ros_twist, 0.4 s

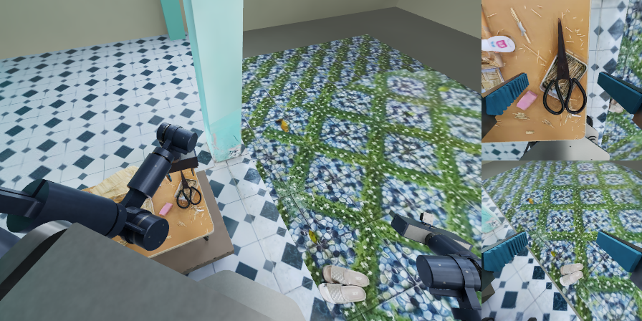R 634 -404 168, 74 0 -68, 0 -100 -1, 92. L 521 456 98, 9 11 -99, 66 -75 -2, 92. Base. Head 22 52. Camera 145 29 860, 57 23 -79, 38 -93 1

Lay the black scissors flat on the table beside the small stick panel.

right_twist: {linear: {x: 0.000, y: 0.000, z: 0.000}, angular: {x: 0.00, y: 0.00, z: 0.00}}
right_gripper: {position: 0.092}
left_twist: {linear: {x: -0.002, y: 0.005, z: -0.123}, angular: {x: -0.25, y: 0.22, z: 0.13}}
left_gripper: {position: 0.092}
cmd_vel: {linear: {x: 0.000, y: 0.000}, angular: {z: 0.000}}
head: {pan: 0.00, tilt: 0.00}
